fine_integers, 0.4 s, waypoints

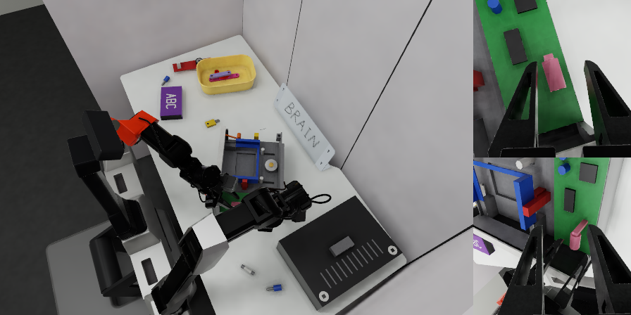R 356 -250 205, 29 48 -83, -42 -71 -56, 30. L 289 -170 131, 51 -53 -68, -72 -69 0, 34. Camera 107 -571 1157, 23 45 -86, 90 -45 0
35553,-25046,20510,-24723,6788,-2101,3028,28935,-16990,13089,24189,-10264,10460,3369

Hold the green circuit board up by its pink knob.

35558,-25043,20507,-24727,6774,-2113,2959,29435,-16816,11208,24449,-10561,9946,3412
